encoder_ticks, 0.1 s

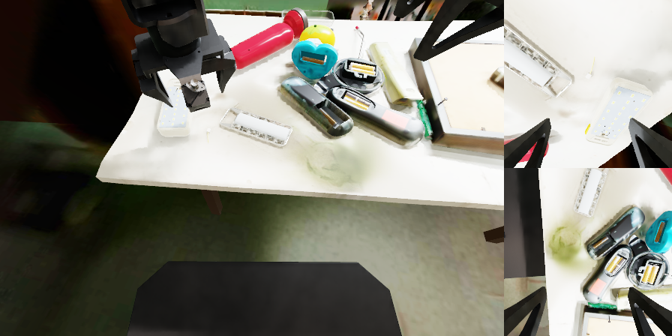R joints -113 49 100 -107 -107 29 77, 479 -154 193, 2 27 -96, 100 -7 0, 84. L joints 102 -29 -98 102 28 -83 -25, 509 120 74, 14 0 -99, -34 94 -5, 83. Torso joints 280. Base. Camera 218 26 326, 51 0 -86, 0 -100 0
762,2608,3191,826,826,2374,2922,84,3208,1717,934,3213,2364,1107,1761,83,280,0,0,2048

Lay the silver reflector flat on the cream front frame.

762,2608,3191,826,826,2374,2922,85,3295,1760,793,3185,2519,1227,1697,84,280,0,0,2048
